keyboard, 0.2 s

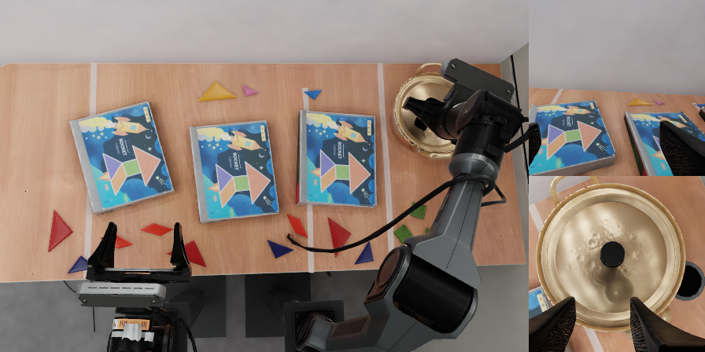R 369 725 241, 15 95 27, 90 -2 -43, 44. L -145 696 39, 3 20 98, 100 -10 -1, 100. Camera 853, 7 98 19, 100 -7 0

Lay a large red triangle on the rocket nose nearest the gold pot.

R> a36 f1 s48 k5 q7 j1 z5
